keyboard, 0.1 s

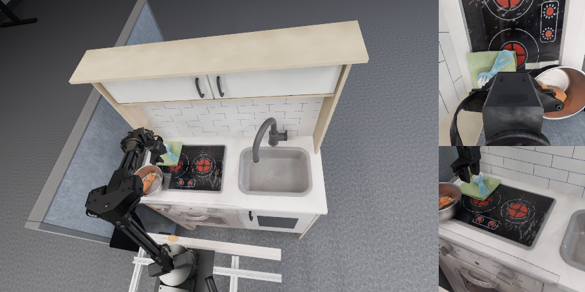R -342 664 374, -3 100 6, -18 5 -98, 29. Camera 746, -17 85 50, 98 19 0

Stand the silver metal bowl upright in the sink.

> a2 s10 q4 x1
